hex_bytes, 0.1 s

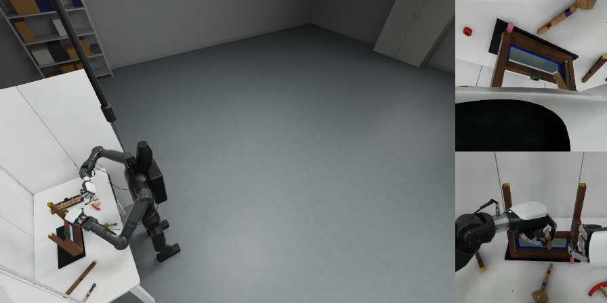R -1067 1444 880, -41 70 -58, 85 6 -52, 36, tips -60 123 174, -55 183 167, -41 122 106, -58 127 97, -85 124 93. L -1045 1467 793, -19 90 39, -87 -34 36, 11, tips -6 137 182, -6 168 178, 5 124 115, 24 130 113, 45 130 116. Camera 1692, 0 72 70, 100 0 0

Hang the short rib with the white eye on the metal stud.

7EA87181F8287BC74AA678008008008008008008008008008008008008008008007F97FE801800800800FFF800800800800800800800800800800800800800800800
